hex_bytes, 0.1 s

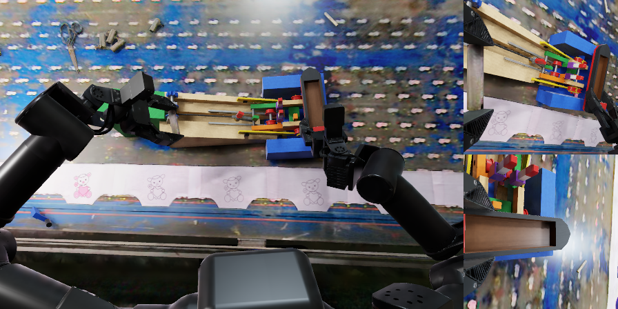R 182 968 338, -4 71 70, 100 -2 8, 60. L -201 855 300, 60 80 9, 25 -8 -97, 81. Camera 1102, -7 97 24, 100 7 0

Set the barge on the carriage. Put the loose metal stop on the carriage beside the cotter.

7DB74B80A8127F98298E58EC7BD8FA7CD87989E5B9
